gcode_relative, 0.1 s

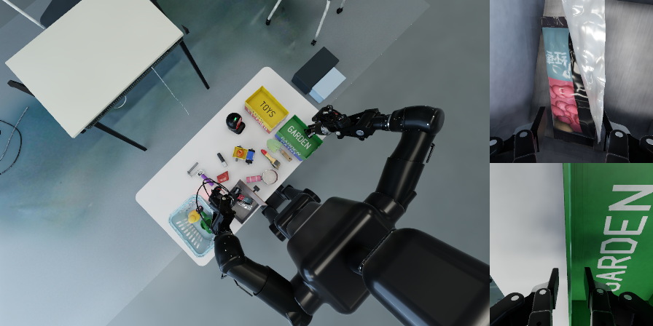R 334 -393 99, 34 -1 -94, 2 100 -1, 31. L 346 172 37, -14 -21 -97, -22 96 -18, 53. Camera 385 66 1047, 7 -7 -100, -71 -71 0

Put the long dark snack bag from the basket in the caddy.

T1 G91 G1 X0.0 Y0.0 Z0.0 A0.0 B0.0 C0.0 S29.3
T2 G91 G1 X0.0 Y-1.0 Z0.3 A0.0 B0.0 C0.0 S56.7
